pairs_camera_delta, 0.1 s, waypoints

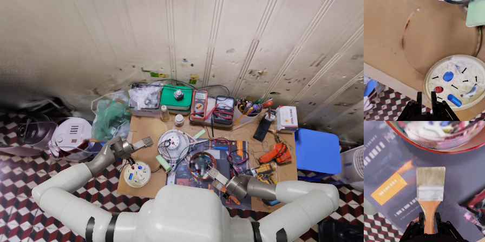R 246 384 1232, 0 38 93, 68 -68 27, 20. L -276 215 1267, 1 37 93, 51 80 -32, 17. Camera 1308, 0 -38 -92

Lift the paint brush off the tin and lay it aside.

R: position x=+0 y=+3 z=+0 rotation rx=-0.3 ry=-0.1 rz=+0.1 grip=-20 | L: position x=+0 y=+1 z=+1 rotation rx=-0.1 ry=+0.0 rz=+0.2 grip=-1
